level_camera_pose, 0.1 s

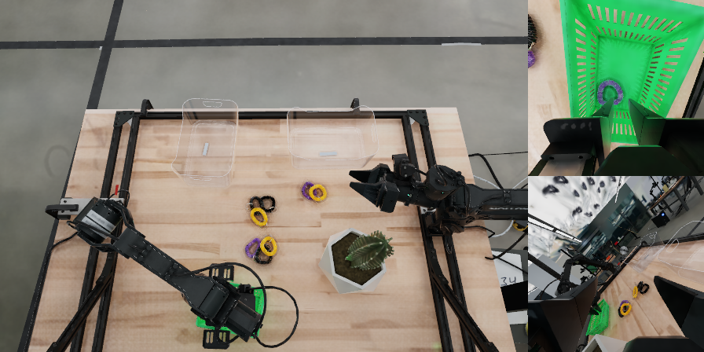R 201 818 356, -97 0 25, 18 72 67, 80. L -126 979 78, -2 100 0, -3 0 -100, 21. Camera 1024, -2 91 41, 100 2 0
R550705339403500525518572567080 L469745269498600500497500400021

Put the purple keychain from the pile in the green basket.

L469735272499600499502499400021
